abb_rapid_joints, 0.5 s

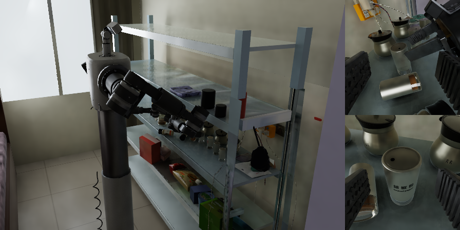R joints -38 93 -3 -72 -15 56 88, 588 40 77, 84 35 -41, 39 -92 0, 58. L joints 61 64 125 76 -104 -36 -96, 540 149 125, 52 -82 -23, -85 -49 -21, 58. Camera -287 -1655 904, 35 87 -34, 93 -37 0
T_ROB_R: MoveAbsJ [-38.5,93.3,-3.4,-72.0,-14.9,56.1,87.6], vmax, fine, tool0;
T_ROB_R: g_MoveTo 58.0;
T_ROB_L: MoveAbsJ [61.2,63.9,124.6,76.4,-104.2,-36.5,-95.5], vmax, fine, tool0;
T_ROB_L: g_MoveTo 58.0;

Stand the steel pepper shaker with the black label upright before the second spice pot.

T_ROB_R: MoveAbsJ [-38.1,91.6,-3.9,-74.8,-13.9,54.4,86.1], vmax, fine, tool0;
T_ROB_R: g_MoveTo 58.2;
T_ROB_L: MoveAbsJ [61.3,63.2,124.5,77.4,-103.8,-36.6,-96.4], vmax, fine, tool0;
T_ROB_L: g_MoveTo 58.3;
